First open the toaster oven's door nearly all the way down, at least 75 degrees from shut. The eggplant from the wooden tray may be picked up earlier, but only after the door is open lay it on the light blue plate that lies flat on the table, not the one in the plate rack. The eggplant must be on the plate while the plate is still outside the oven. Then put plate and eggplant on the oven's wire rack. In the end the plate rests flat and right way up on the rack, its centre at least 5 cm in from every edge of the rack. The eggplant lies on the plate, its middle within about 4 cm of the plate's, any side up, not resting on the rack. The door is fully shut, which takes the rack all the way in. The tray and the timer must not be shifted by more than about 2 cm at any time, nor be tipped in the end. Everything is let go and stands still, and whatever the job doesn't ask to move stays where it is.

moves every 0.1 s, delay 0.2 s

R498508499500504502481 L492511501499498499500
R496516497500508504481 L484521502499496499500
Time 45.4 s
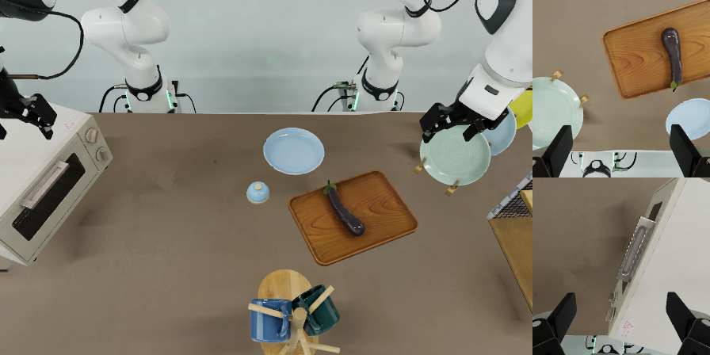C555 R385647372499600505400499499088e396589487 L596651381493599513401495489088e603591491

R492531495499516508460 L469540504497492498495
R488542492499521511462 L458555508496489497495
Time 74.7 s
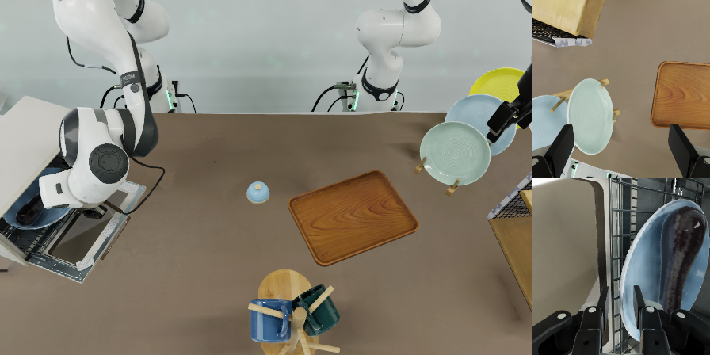C555 R382707369443580520425440527027e408600462 L629650385500600500410500456086e607589503

R513482496
R518475496
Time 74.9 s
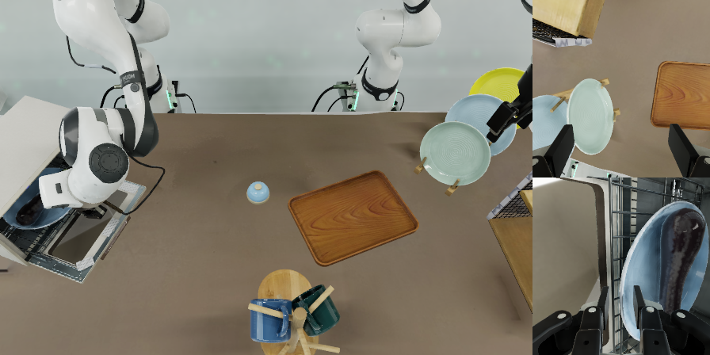C555 R383706368443580519425440527027e408600462 L629650385500600500410500456086e607589503

R534485491503501504491
R550498486505501508491
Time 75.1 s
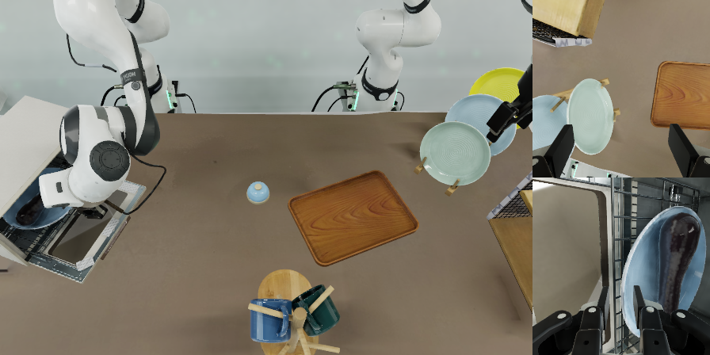C555 R385703367443580518425440527027e409600462 L629650385500600500410500456086e607589503

R563512481507501511483
R569524476508501514491
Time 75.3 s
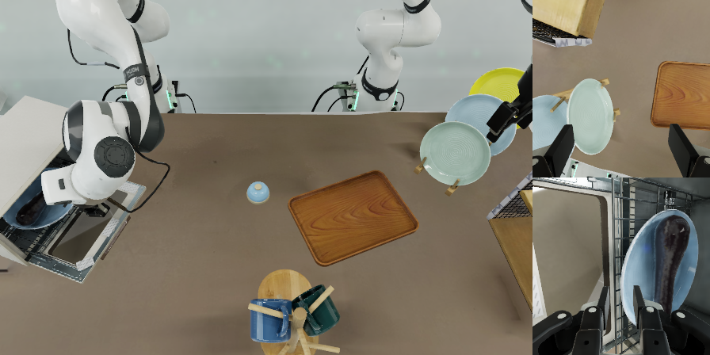C555 R390699366441579518426439527019e411601461 L629650385500600500410500456086e607589503

R565533473508502516484
R560537471508502516491
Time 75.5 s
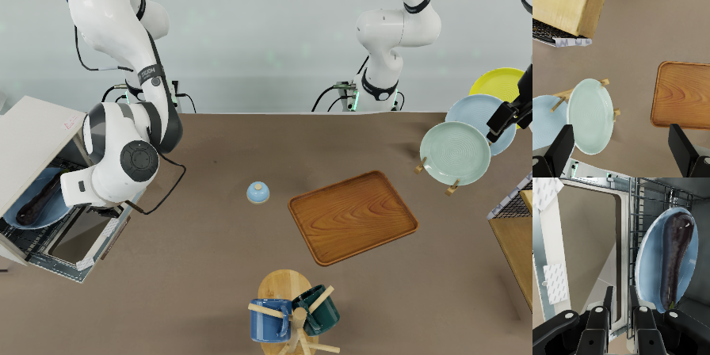C555 R400700364437575520429434525011e416605457 L629650385500600500410500456086e607589503

R543542475506502513491
R528545480504502510500
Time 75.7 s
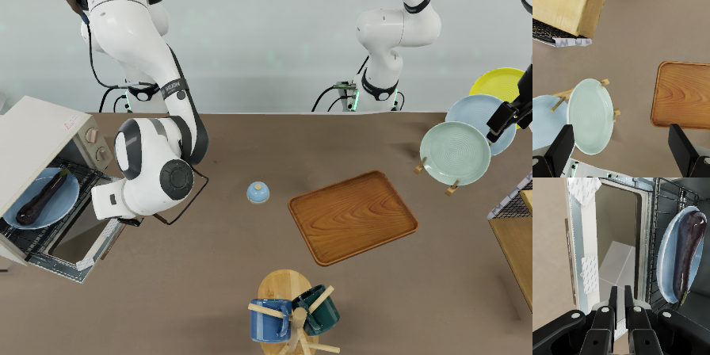C555 R410705361432570523434428522003e422613451 L629650385500600500410500456086e607589503

R510547488503502507500
R497545495502502505500
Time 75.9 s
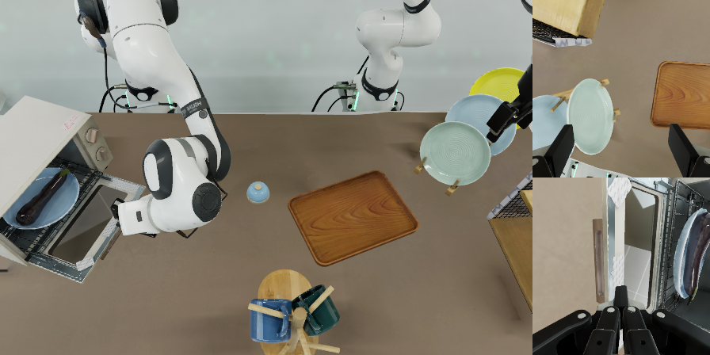C555 R417713358428565524438424521001e428624444 L629650385500600500410500456086e607589503

R485532502502502504500
R478522505501501503500
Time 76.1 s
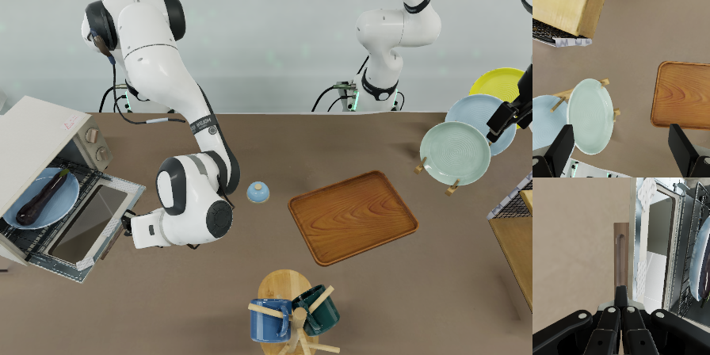C555 R417720358427563525440422521001e430629442 L629650385500600500410500456086e607589503

R475512506
R475507508
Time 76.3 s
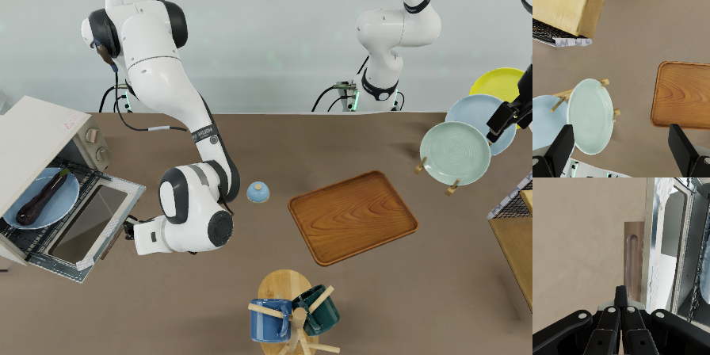C555 R415722358426562526441422521001e429630441 L629650385500600500410500456086e607589503

R477503510
R479500511
